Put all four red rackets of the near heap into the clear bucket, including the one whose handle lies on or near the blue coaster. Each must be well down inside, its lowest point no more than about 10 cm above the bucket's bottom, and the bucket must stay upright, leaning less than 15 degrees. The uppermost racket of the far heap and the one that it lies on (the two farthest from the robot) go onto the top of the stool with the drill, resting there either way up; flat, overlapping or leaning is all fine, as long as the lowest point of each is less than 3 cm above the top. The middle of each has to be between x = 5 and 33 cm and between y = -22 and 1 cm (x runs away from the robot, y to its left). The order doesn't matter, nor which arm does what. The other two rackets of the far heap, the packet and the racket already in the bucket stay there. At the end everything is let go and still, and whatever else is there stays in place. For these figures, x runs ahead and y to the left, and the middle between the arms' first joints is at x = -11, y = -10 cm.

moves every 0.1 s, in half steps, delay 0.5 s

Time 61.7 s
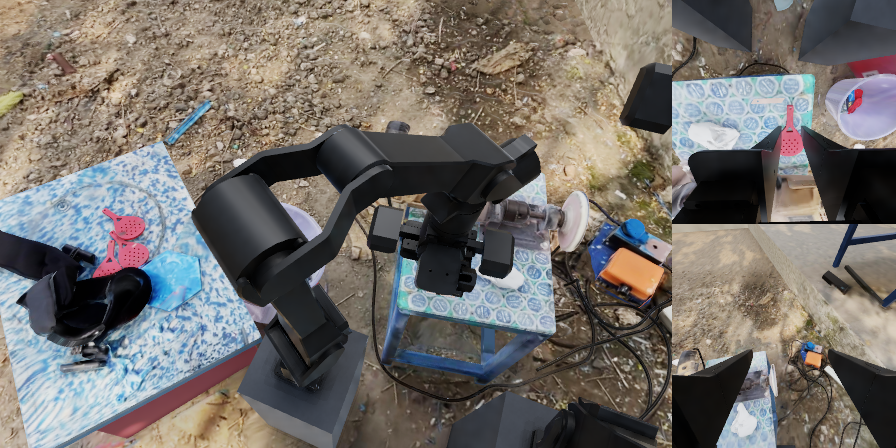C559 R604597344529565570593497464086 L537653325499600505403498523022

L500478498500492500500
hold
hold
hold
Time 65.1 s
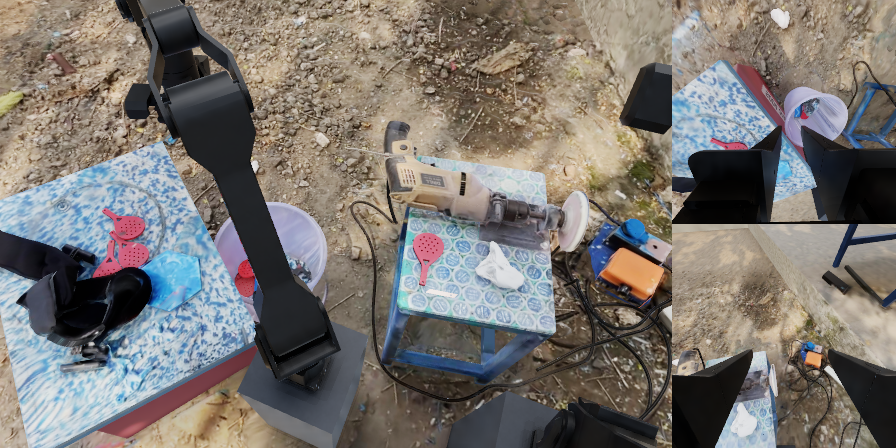C559 R604597344529565570593497464086 L435657381501600490599501514022

L430530448500454502500
L447524456500462500500
L464516469500472500500
L478510481500484500500
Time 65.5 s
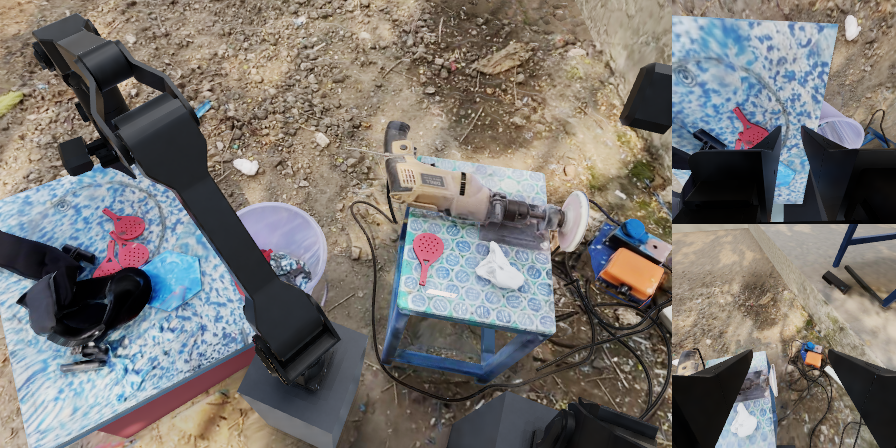C559 R604597344529565570593497464086 L415665371503599490582503557022

L493506493
hold
hold
hold
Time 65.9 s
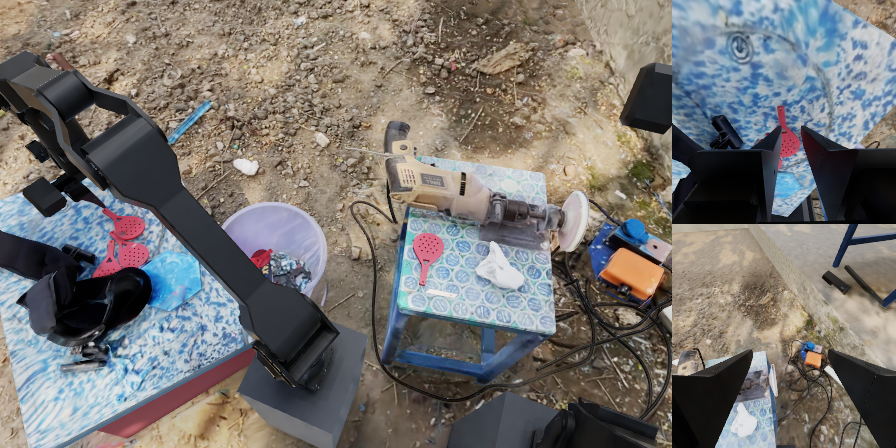C559 R604597344529565570593497464086 L401671360505599491559504580022

hold
L502514500498498500500
L502538500496494499500
L504544501494494499500
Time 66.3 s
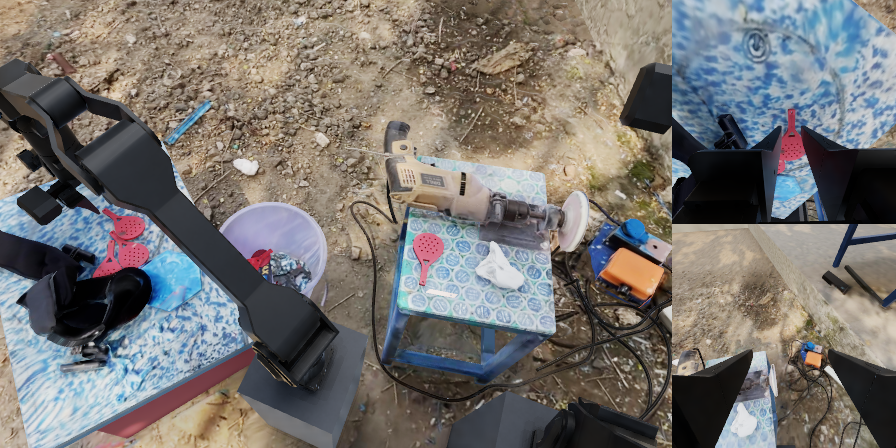C559 R604597344529565570593497464086 L400671359505599491558504582022

L502526500
L500506500
hold
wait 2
L500500500
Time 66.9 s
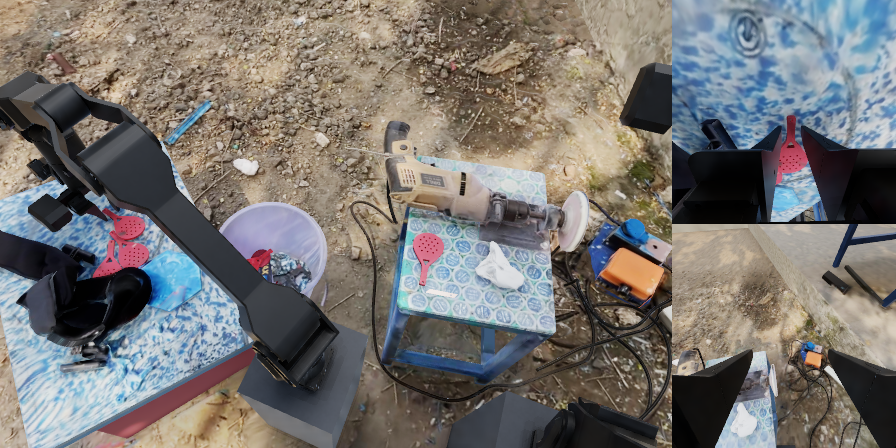C559 R604597344529565570593497464086 L401677359506599488555506583022

L500498498
L502498500500500500478
L500498500500500500478
L500500500500500500491
L500500500500500500493
L500498500500500500493
L500498500500500500493
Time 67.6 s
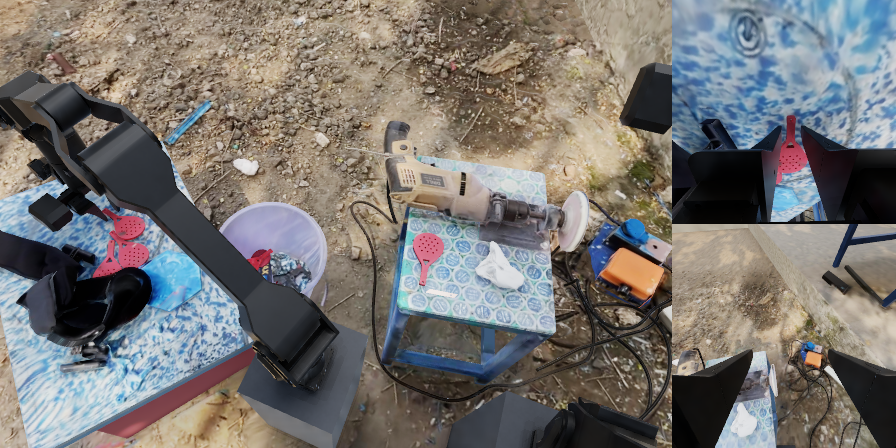C559 R604597344529565570593497464086 L401677359506599488555506583010

L500490500
L500480500
L498454500
L498430502
L515406496502514500493
L533392492502530500493
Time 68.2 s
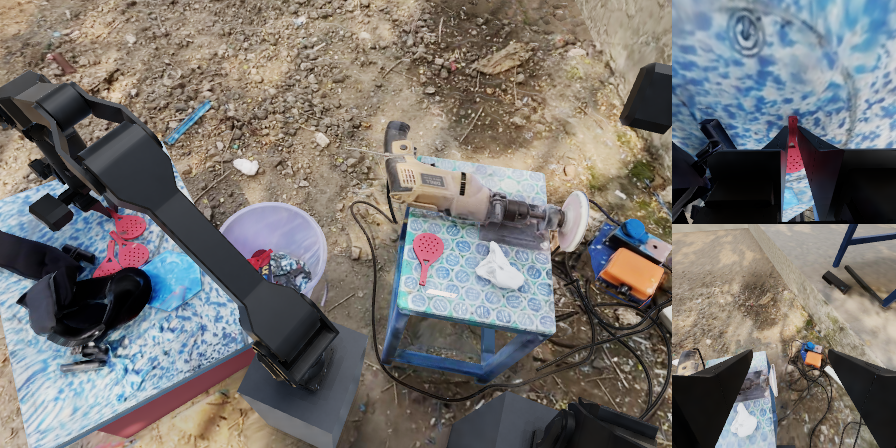C559 R604597344529565570593497464086 L401677359506599488555506583008

L555392485500540500493
L567402481500540498493
L582418475500540498493
L589426472502538498493
